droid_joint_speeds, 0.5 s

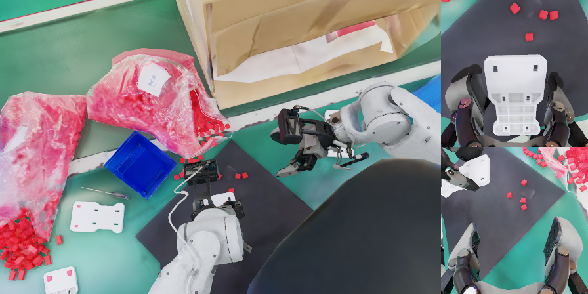R joints -114 -54 106 -121 -31 -40 55, 294 -212 133, 38 71 -59, 74 -62 -27, 87. L joints 50 -73 -19 -107 51 41 -74, 301 -47 87, 24 -30 -92, -54 -83 13, 73. Camera 201 43 1024, 21 -19 -96, -67 -74 0

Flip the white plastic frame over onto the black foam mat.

[0.02, 0.22, -0.07, 0.03, -0.55, -0.22, -0.35, 0.27, 0.09, -0.14, 0.27, 0.25, 0.20, 0.11, 0.14, 0.54]
